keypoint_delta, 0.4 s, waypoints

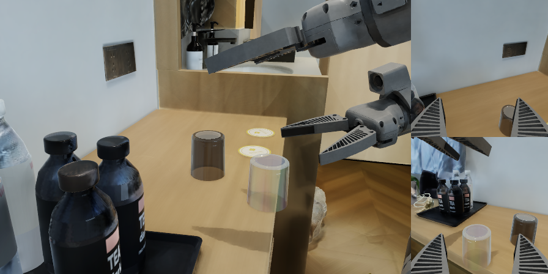R 173 213 578, -94 21 -26, -27 -1 96, 118. L 47 62 510, -76 38 52, 57 1 82, 119. Camera 316, 0 33 94, 100 0 0

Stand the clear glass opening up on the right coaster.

R448573478497458493493460501
